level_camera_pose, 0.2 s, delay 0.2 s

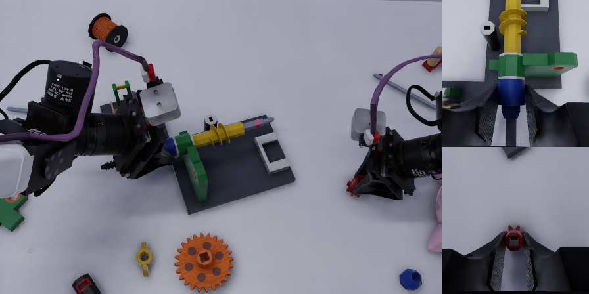R 265 670 299, -69 71 12, 20 3 98, 20. L -53 618 325, 82 50 29, 34 -1 -94, 30. Camera 706, 5 88 47, 100 -5 0
R566668325431571512520503598020 L487654331582550529534499406030

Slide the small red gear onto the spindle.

R565659327431571510536522590000 L487654331582550529534499406000
